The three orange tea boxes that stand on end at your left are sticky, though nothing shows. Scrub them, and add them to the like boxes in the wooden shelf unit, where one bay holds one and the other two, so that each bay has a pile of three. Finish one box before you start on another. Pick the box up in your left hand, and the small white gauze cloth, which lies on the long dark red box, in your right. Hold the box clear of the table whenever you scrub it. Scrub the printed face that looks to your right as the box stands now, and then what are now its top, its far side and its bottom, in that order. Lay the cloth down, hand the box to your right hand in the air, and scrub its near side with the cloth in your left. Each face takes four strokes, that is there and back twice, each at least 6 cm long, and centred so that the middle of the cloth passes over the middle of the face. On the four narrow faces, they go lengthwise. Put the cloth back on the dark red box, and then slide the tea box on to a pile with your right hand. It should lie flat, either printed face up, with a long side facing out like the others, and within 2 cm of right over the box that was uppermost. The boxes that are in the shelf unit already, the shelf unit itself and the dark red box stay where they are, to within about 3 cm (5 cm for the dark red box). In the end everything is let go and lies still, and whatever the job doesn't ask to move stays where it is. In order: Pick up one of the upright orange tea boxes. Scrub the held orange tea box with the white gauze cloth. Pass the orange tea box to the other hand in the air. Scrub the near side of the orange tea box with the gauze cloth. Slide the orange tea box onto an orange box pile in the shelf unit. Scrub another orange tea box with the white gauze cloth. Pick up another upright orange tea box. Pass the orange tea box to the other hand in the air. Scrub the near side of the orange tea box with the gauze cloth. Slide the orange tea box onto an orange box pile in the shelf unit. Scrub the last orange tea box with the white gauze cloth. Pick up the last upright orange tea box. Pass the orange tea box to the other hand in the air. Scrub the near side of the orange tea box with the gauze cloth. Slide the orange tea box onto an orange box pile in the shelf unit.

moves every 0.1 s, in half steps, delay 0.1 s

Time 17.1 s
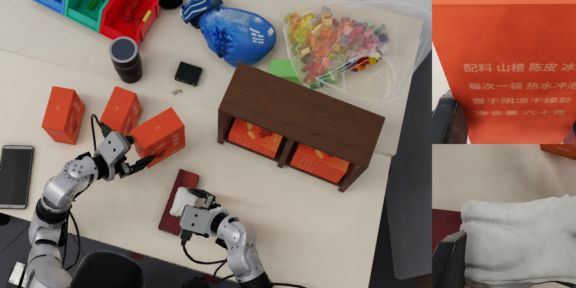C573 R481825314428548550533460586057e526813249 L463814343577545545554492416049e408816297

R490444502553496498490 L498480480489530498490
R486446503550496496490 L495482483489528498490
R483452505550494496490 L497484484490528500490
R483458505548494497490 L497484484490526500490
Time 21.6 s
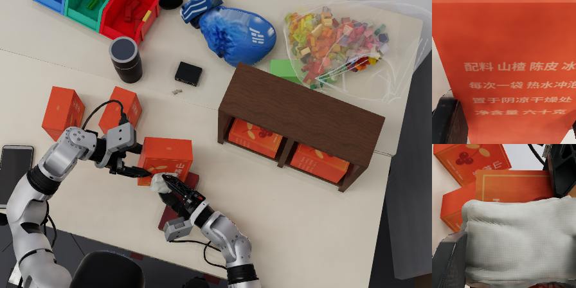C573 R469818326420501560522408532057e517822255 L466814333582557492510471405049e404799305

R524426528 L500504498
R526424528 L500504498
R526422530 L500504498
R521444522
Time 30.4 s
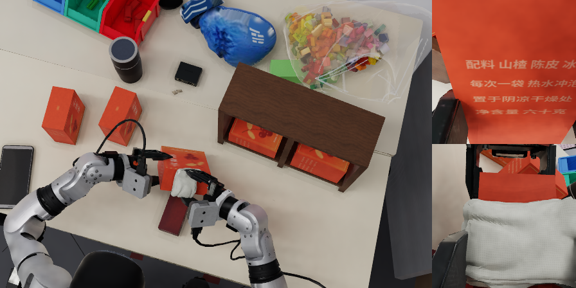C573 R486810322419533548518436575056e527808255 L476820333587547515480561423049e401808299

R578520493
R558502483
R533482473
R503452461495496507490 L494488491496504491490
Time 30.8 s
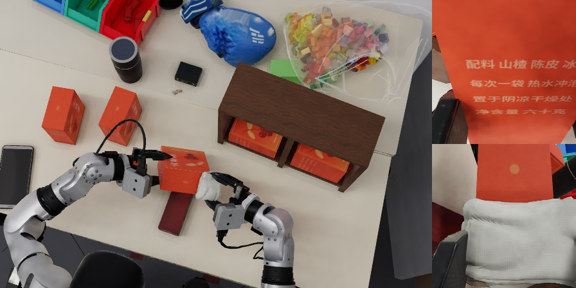C573 R497812319420535549520438576056e529807252 L477820332587547515480561424049e400809299

R485430456495490515490 L484478483488508482490
R482430459493490518490 L479474476486510478490
R476430460494488520490 L474468472483510477490
R470428461492486520490 L472466471481510475490
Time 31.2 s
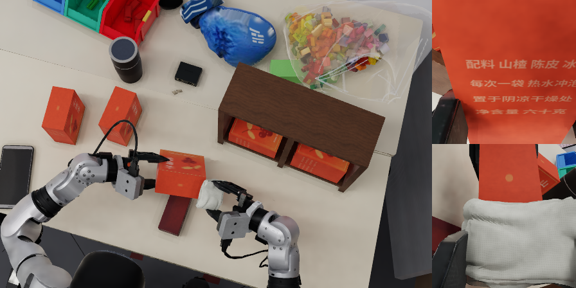C573 R495801313416530545521442579056e531803248 L474816329592538509483558421049e398810296

R473440467493488518490 L478468472484510479490
R470440469492488520490 L476464470483512475490
R463434468490486522490 L470460463480514471490
R457432470487484525490 L463454458475516466490
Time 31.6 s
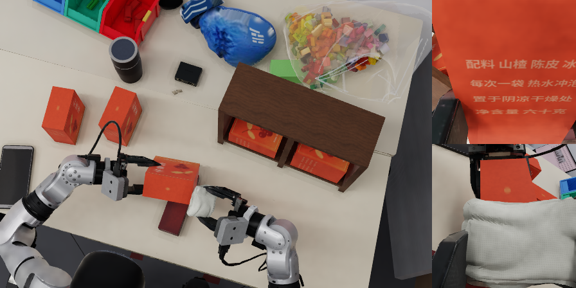C573 R491792308411524539521447582056e532799247 L471810325597526500486553416049e395811293

R456436472487484525490 L463448456475516466490
R457448476487484525490 L465448458475516466490
R457454480487484525490 L465450458475516466490
R460462483485484525490 L466452460475516464490
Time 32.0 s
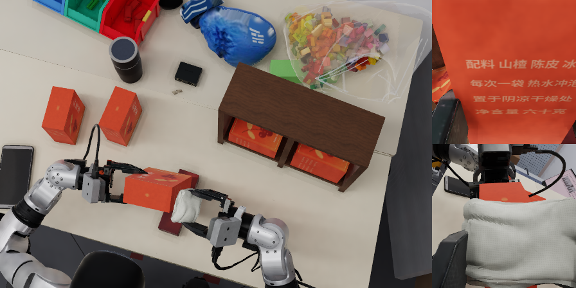C573 R482780303405512528520456588056e533797250 L464801317599503489488542410049e392813288

R462472485485484525490 L468456461475516466490
R474484491489490518490 L478470472483512475490
R478490492491490516490 L481476475484510479490
R480490492491490514490 L482480479484510481490
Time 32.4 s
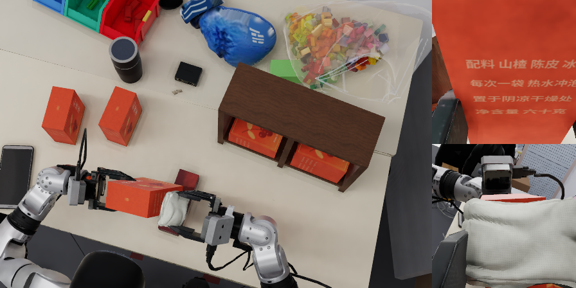C573 R478776301402503522519464591056e532797252 L460795312598487483489536407049e390814284

R480490492491490514490 L482480479482510481490
R484492493492492512490 L487486484487508486490
R485496495494494509490 L489490486487508488490
R487496494494494509490 L489492486487508488490
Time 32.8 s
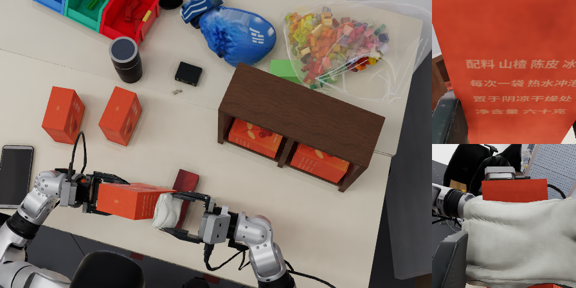C573 R475774299402497517517469594056e532798254 L458791309595475480488531406049e390816282

R487496494494492509490 L489492486485508487490
R487496496494492511490e492516514 L489492486485508487490
R487498496494492511490e492516514 L489492488487508488490
R489498496495494507490 L492496489488508490490
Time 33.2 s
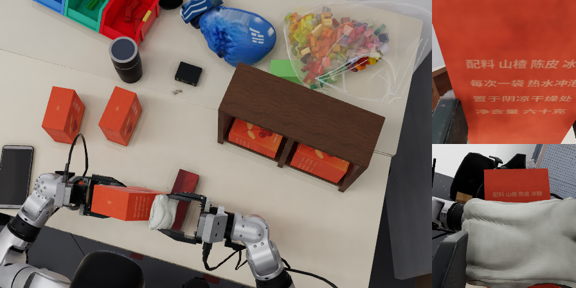C573 R472774299401491514515473595056e531799255 L456789308592467478487526404049e390817281

R493498497 L495500493491504496490
R496498499 L497504494493504497490
L499506496
L500506498
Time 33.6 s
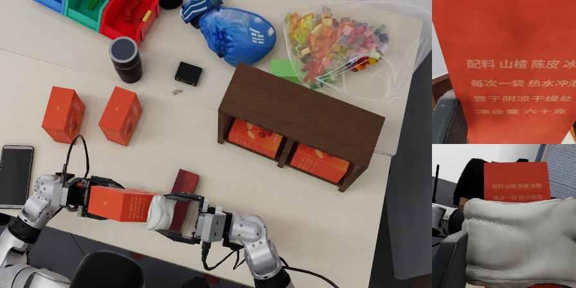C573 R472773298401491513515474595056e531800255 L455788307590464477486526404049e391817280

L500506498494502501490
L500506500
L500506500
hold
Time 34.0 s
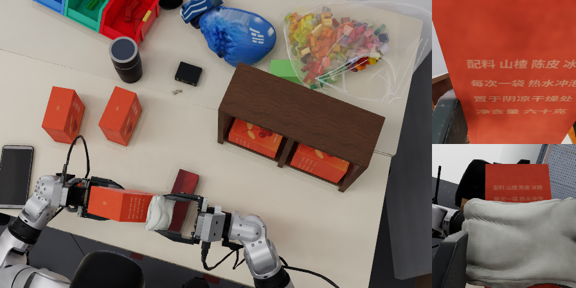C573 R472773298401491512514474596056e531801256 L455788307590463478486524404049e390817280

hold
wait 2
R512528508500500502490
R522554516501498504490
R527564521503500504490
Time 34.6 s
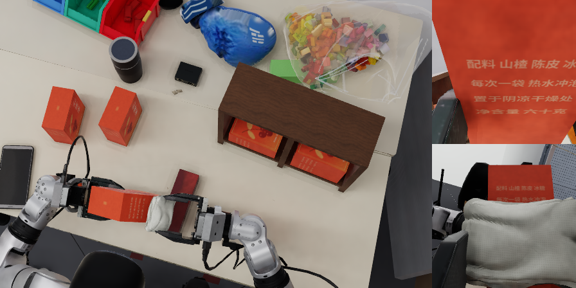C573 R472775298401489511513476596056e530802255 L455789307590463478486523404049e390817280

R514552518
R500540512
R474504503
R456470496
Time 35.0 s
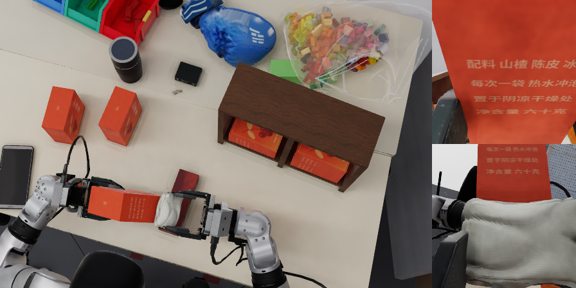C573 R474783302402486511515475596056e528807255 L455789307590463478486523404049e390817280

R460468494
R457464488
R451458489
R445452488
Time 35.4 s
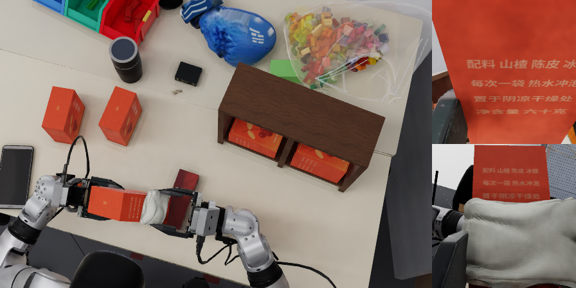C573 R466775301402487512515473595056e528803260 L455789307590464478486523404049e390817279

R445454488
R443452491
R460468492
R500512500
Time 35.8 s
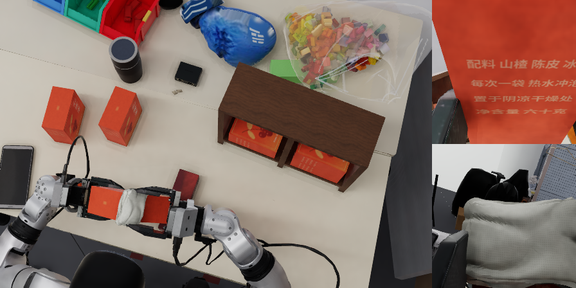C573 R457765299401488511514472595056e527799265 L455789307590463478486523404049e390817279

R536548507
R536542507
R539548511503502495490
R547554511
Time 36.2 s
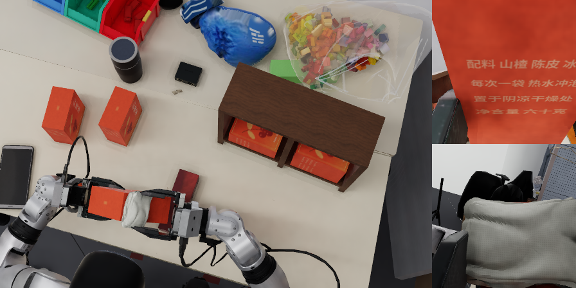C573 R462771299401487509512475596056e528802262 L455789307590464478485522404049e390817279

R553560512
R555562512501504496490
R555564512501504494490
R540546508
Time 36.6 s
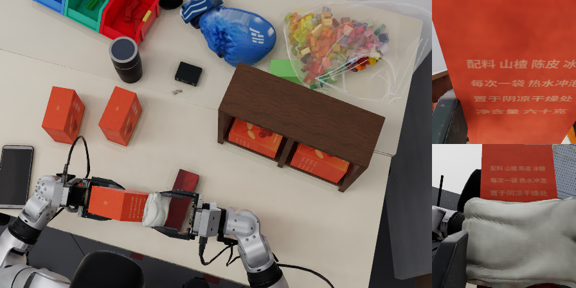C573 R472781301402485510514475596056e528806257 L455789307591464478485523404049e390817280

R498504502
R464468495
R462468493
R457464488e495488527
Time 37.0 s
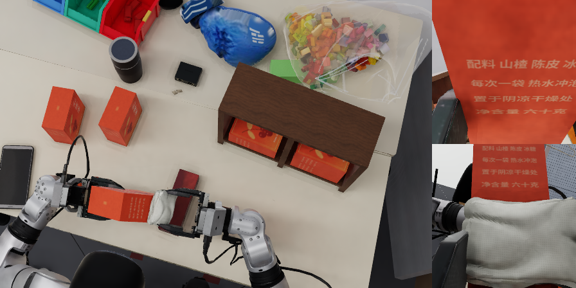C573 R470779302402488512515473595056e528806258 L455789307590464478485523404049e390817280

R451458491
R447448488
R445450488
R443452489
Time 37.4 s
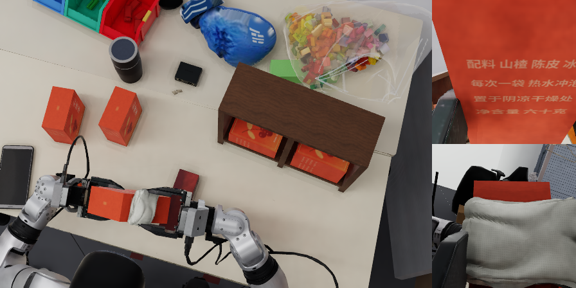C573 R462770300401488512515472595056e527802264 L455789307590464478486524404049e390817280

R460470494
R500514500
R536548507
R536542507
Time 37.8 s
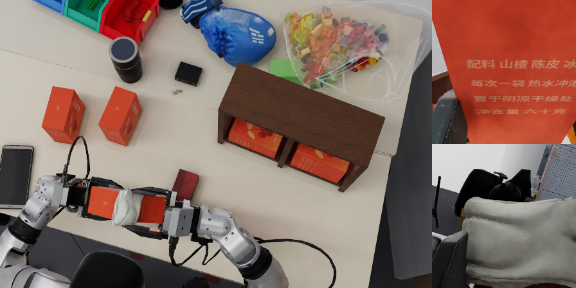C573 R460768299402486511514475596056e526800266 L455789307590464477485523404049e390817280

R539548511
R545554512
R553560512
R555562512
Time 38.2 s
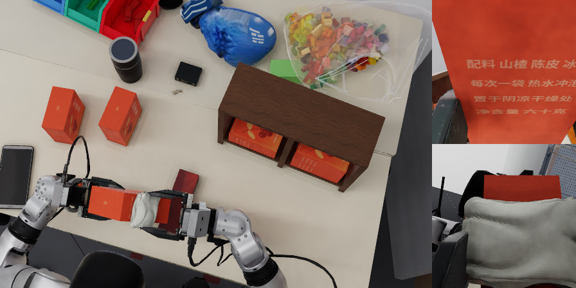C573 R467776300402486510513475596056e527806260 L455789307590464478486523404049e390817280

R557564511
R540548508
R533516500
R529490492
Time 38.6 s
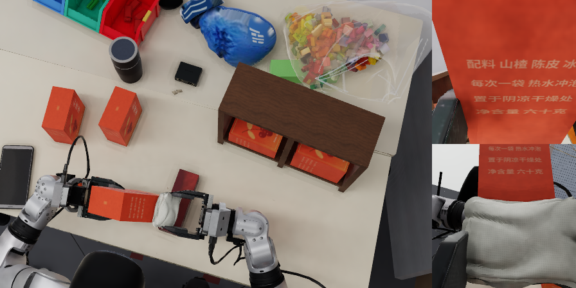C573 R475783302401487511514475596056e527808256 L455789307590464478486523404049e391818280

R540456496500496512490 L501482506495502485490
R545430503498490529490 L502462512492502469490
R537418513496486540490 L504448520488502458490
R526424519494486542490 L504448522486502458490
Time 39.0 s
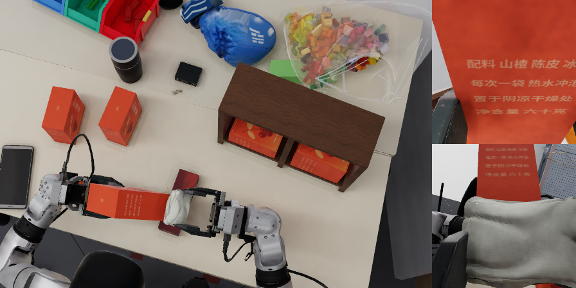C573 R481774302403475507513477596056e527807258 L456783308584450478488522403049e395820281

R511436524494486542490 L504448522486502458490
R501446526494486540490 L504450522486504458490
R489458529493486538490 L504450522488504458490
R483466530493486538490 L506452521488504458490
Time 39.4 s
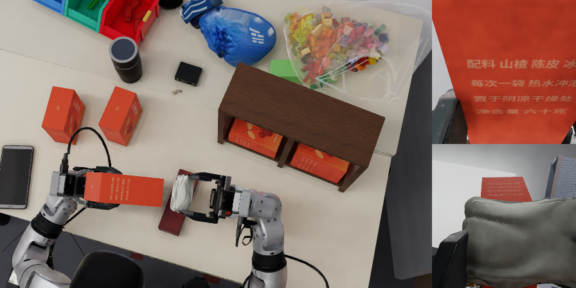C573 R482763307412452501510483598056e523807266 L456773312567428481491518402049e403824285

R479476527495488536490 L506458519488502462490
R480482522498490529490 L507466515490502467490
R481488516498492523490 L506474511491502473490
R485492509501496514490 L507484505495502483490
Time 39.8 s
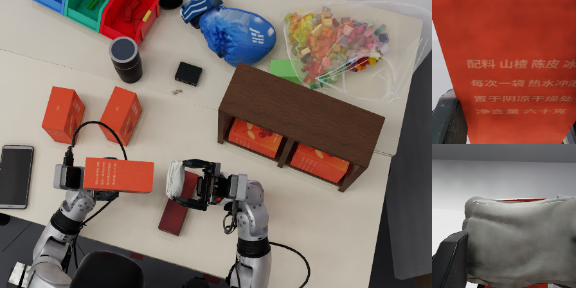C573 R479759312424435498507488599056e517810272 L456766315550414486495513401049e412826287

R487496505500496512490 L507490503495502487490
R484496503500496512490 L509490502496504489490
R480496504500494512490 L509488502497504484490
R480496504500494512490 L509486502497504484490
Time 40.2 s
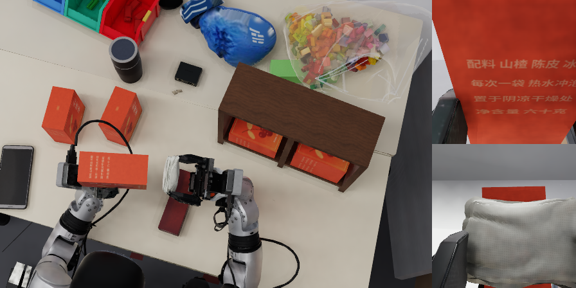C573 R477758313430429497506490599056e513812274 L456764316541410488495511401049e416827287

R481498506500494512490 L509488502497502484490
R484498501502494510490 L510492498498502490490
R489498498 L511496496
R491496496 L513498493
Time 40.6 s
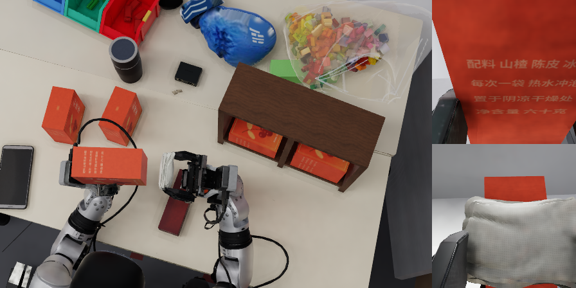C573 R476758314435424496504492600056e511813275 L455762317534406490496509400049e420827288

R491496494 L513500493
R493498493 L513500493
R493498493 L513500493
R493498493 L513500493
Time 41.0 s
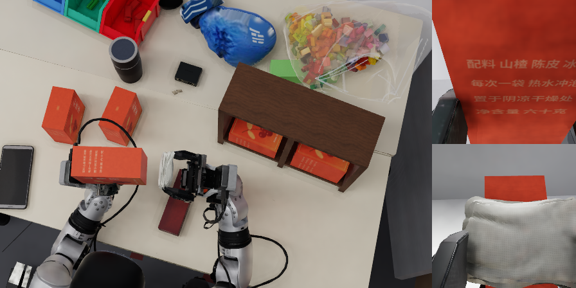C573 R475758315435424496504492600056e510813275 L455762317533406490496509400049e420827288

R495498495 L509500494
R497498496 L506502497
L504500497
hold
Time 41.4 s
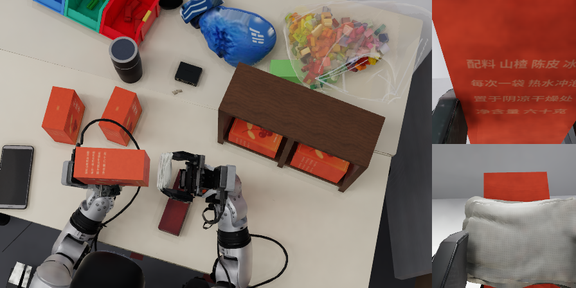C573 R475758314435424495503491599056e510813275 L456762317534407490495509401049e420827288

hold
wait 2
R487528505
R474554511500502502490
R476552513
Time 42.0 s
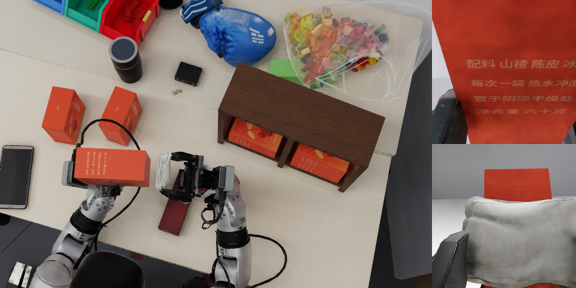C573 R473759314436424494503490599056e509814275 L457762316534407489495510401049e421827288

R478536510
R479522506
R484486501
R493452497
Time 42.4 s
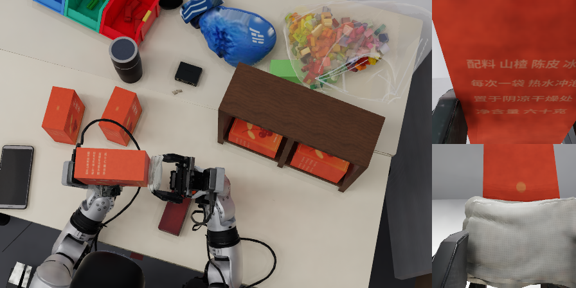C573 R469764315436423494504489599056e506816275 L456762317534406489495510401049e421827288

R497424493
R500412488 L504504499
R500424490 L504504499
R502426489 L504502499
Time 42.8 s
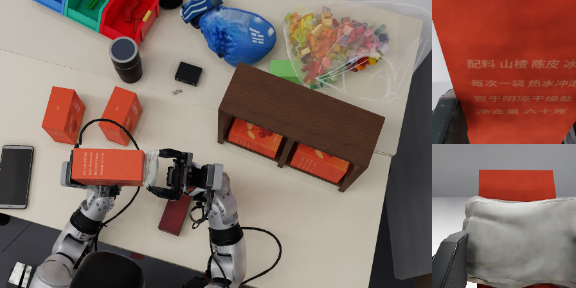C573 R469751314435424495505489599056e508811278 L456761316533406489496511401049e421827288

R502422489 L504504501
R502476498 L504504501
R501534504 L505504503
R500576510
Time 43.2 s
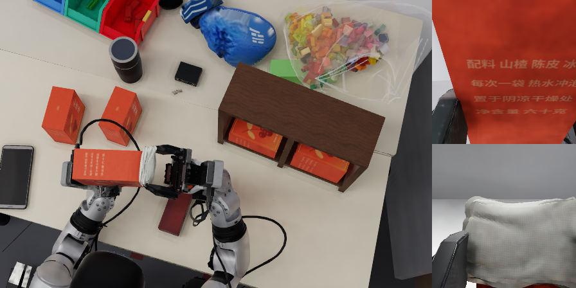C573 R470745313437423495505490599056e508808280 L457762316534407489495509401049e421827288

R492588514
R491582514 L498496498
R491584514 L498496498
R491586514 L498496498
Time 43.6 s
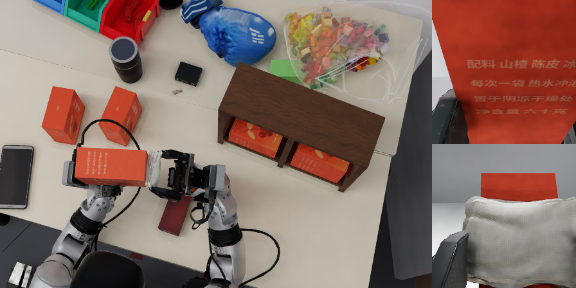C573 R470758314437422495505489599056e507814277 L457762317534407490495509401049e421827288

R491532506 L498498498
R492474500
R495434493
R500416488
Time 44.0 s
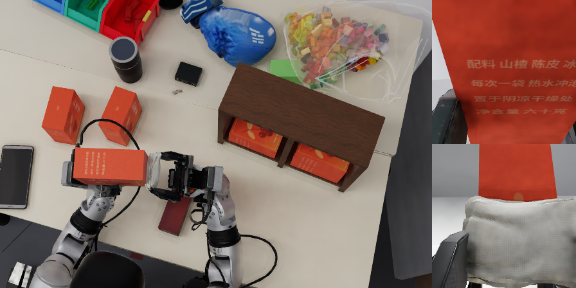C573 R469760315435424495505489599056e507815276 L456761316533406489496510401049e421827288

R500424488
R500424488
R502422489
R501476496
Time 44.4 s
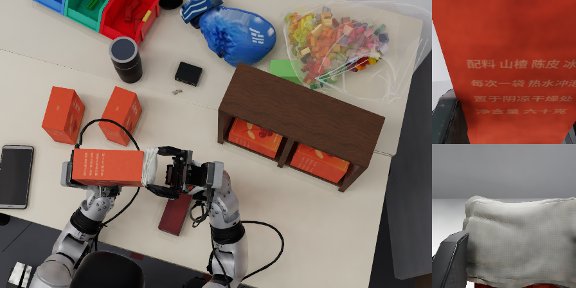C573 R469746313435424495505489599056e508810279 L456761316533406489496511401049e421827288

R498534502e484526493
R500576510e480548480
R494588513
R492582514497502494490
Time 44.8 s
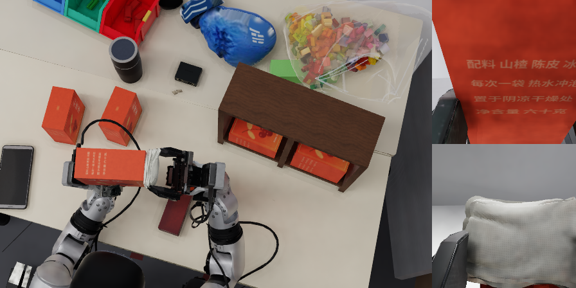C573 R470752313437423494504489599056e506812278 L457762317534407489495509401049e421827288

R491582514
R490584512
R508562511
R524536506
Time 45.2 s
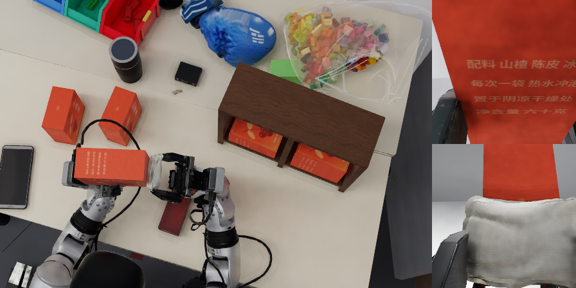C573 R470764315437423495505489599056e506817275 L457762317534407490495509401049e420827288

R532522506493504483490 L489498504503498506490
R533522510488512472490 L477498509504496511490
R529526511485514464490 L472500512505494515490
R522528508483514465490 L468502512505494515490
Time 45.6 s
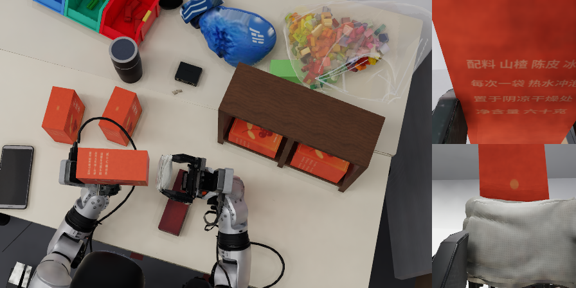C573 R475768316425434501508492599056e511815272 L455762317542410487496512401049e416826289

R518534507483516463490 L470506512505494515490
R516540507483516463490 L470506512505494515490
R513546506484514460490 L472506512503494514490
R513550506484514460490 L474508511501492516490
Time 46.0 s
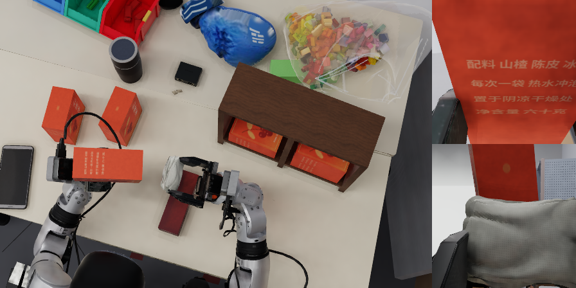C573 R477774317412454513516499599056e519812268 L452763319552416485498516401049e410824289

R511558506482512459490 L475510509501492516490
R509562504482512461490 L477510507503494516490
R507568505482512461490 L478508502503494516490
R507572503484512458490 L478510504503494516490
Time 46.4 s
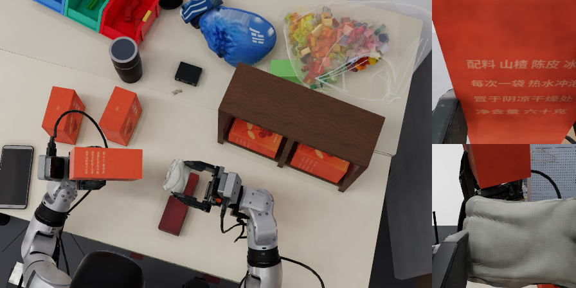C573 R479785317405479522522503597055e524808264 L449766319562423486499518402049e404822289

R507576503484510458490 L480512502501494516490
R507580503484510458490 L480510500503496516490
R504584501484508458490 L482510500501496516490
R504586501483508456490 L483510497501496516490
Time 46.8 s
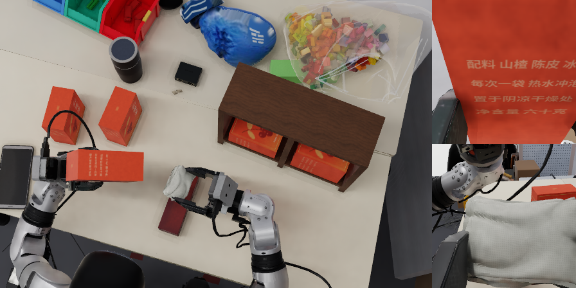C573 R479798317404506527527505596055e527806261 L448769319572432486498519402049e399820287

R504590501485508456490 L485512497501496516490
R505592503485508456490e499504496 L485512495503496516490
R503592504487506456490e496506501 L487512494503496516490
R505592503487504456490 L489514494501496516490
